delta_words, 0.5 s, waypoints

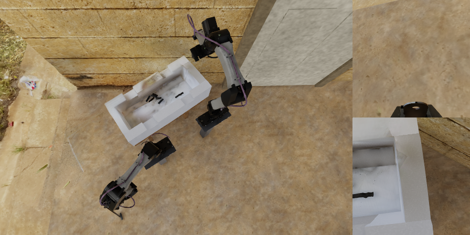R 131 836 654, -22 89 39, 87 -1 50, 87. L -460 1342 -150, -80 45 -40, -22 40 89, 11. Camera 1585, 0 95 32, 100 0 0

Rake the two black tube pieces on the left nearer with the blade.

R right 0 open 1 L right 68 down 6 away 18 tipaway 1 tipright 6 close 11
